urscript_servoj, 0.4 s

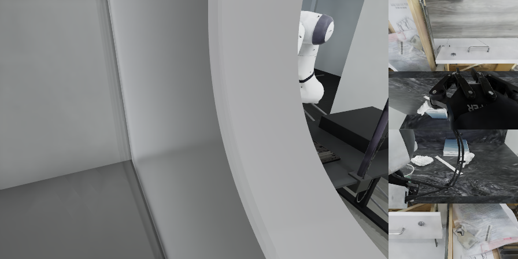R joints 52 11 -24 -144 -16 170 40, 475 237 25, 29 1 -96, -4 100 0, 39. Camera 842 876 685, -30 -82 -49, -94 35 0
servoj([0.8994, 0.1912, -0.4238, -2.5212, -0.2707, 2.9591, 0.6965])
rq_move(140)

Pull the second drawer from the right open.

servoj([0.9010, 0.4376, -0.3855, -2.3740, -0.2530, 3.0920, 0.7644])
rq_move(139)
